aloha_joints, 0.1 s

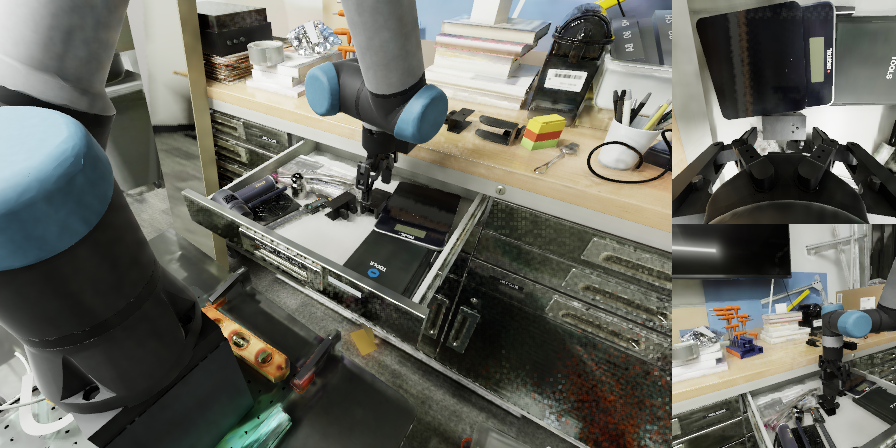R joints -193 -54 120 -156 -90 73, 527 18 -82, 0 -1 -100, -100 -8 0, 85. Camera -11 -295 339, 60 48 -64, 62 -79 -1
[-3.361, -0.940, 2.091, -2.724, -1.573, 1.275, 1.00]

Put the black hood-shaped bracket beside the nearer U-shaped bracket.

[-3.361, -0.883, 2.084, -2.773, -1.573, 1.275, 1.00]
